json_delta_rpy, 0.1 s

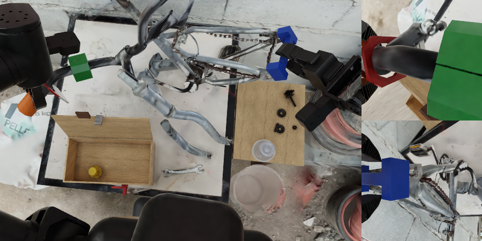R 497 -219 353, 57 49 -66, 26 66 70, 50. L 346 420 290, -34 21 -92, -77 -62 14, 47. Camera 155 13 1051, 22 2 -98, 9 -100 0

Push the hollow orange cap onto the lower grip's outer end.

{"right": {"grip": 0.54}, "left": {"position": {"x": 0.9, "y": -0.4, "z": 0.5}, "grip": 0.03}}
